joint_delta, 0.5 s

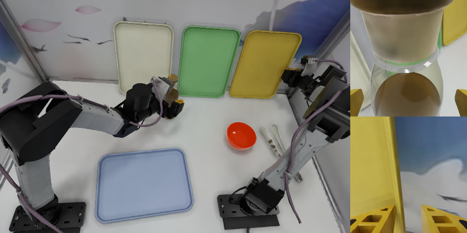R joints -42 124 82 18 -51 -14, 502 -579 151, 95 21 -24, 19 -98 -9, 23. L joints -45 111 54 43 0 -1, 375 -65 136, 68 -69 -25, -71 -71 0, 89. Camera -119 1 707, 57 -11 -82, -7 -99 9

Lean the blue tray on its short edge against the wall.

R483222341245566405537 L519273382277581553491
